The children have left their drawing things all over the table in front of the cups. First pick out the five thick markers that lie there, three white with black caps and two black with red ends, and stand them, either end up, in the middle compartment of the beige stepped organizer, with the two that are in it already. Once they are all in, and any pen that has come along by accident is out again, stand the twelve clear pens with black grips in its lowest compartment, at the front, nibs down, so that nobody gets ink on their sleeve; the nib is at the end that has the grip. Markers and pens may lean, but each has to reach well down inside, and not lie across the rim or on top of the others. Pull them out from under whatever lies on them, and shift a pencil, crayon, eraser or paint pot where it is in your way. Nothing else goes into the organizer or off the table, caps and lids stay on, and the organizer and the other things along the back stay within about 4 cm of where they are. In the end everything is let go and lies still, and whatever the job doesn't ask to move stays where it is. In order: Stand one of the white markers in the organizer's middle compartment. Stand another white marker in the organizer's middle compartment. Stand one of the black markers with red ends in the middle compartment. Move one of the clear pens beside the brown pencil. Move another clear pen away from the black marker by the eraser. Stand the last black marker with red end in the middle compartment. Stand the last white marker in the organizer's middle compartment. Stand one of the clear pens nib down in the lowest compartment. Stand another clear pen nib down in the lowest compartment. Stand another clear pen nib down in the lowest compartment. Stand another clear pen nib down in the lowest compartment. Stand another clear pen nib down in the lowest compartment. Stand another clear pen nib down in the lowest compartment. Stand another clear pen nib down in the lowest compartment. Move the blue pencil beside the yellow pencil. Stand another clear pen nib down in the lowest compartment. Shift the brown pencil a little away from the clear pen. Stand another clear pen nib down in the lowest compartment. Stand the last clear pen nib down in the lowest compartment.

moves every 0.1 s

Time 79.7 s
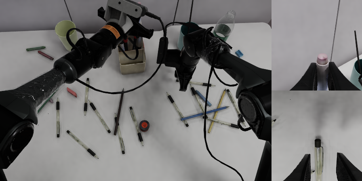C567 R537695352497600509514492599025 L503644380550529582586496449012

L500542501
L499543501
R500509500498500500500 L498539500
R500518500496499499500 L498535500
R500524499495499499500 L498529500
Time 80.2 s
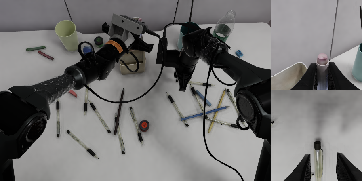C567 R537697352497600507514493599025 L504660379550530582586496449012

R501526498494499499500 L497526500
R501522499495499499500 L497521499
R500518500496500499500 L497518499
R500514499497500500500 L497515499
R500511498 L497514499
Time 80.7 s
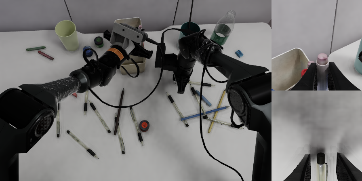C567 R538705352499600502513498599025 L504668379550529582586496449012

R500508498 L497513499
R499506499 L497512499
R499505499498500500475 L497509499500500500514
R500505498498500500475 L496506499500500500512
R499505499499500500489 L496504499500500500509
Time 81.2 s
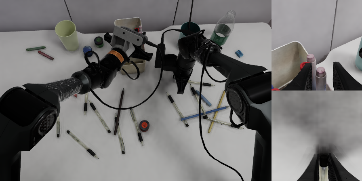C567 R538706352499600501513499599008 L504670379550529582586496449023

R500504498499500500493 L496504499
R498498498500500501493 L493497494
R497493498501500503493 L490491489
R496482499505500507493 L482477478499500499500
R495471499509500511493 L476464469499499497500
